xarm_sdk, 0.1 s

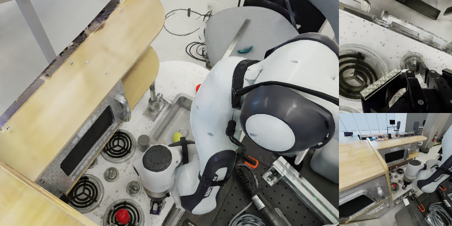R 481 113 29, 0 4 -100, -43 90 3, 18. Camera 306 308 1054, 28 -42 -86, -83 -56 0
arm.set_servo_cartesian([481.0, 113.1, 29.0, 178.1, 0.7, -154.5])
arm.set_gripper_position(175)

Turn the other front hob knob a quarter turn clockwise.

arm.set_servo_cartesian([481.7, 112.5, 29.9, 178.2, 0.7, -154.5])
arm.set_gripper_position(260)
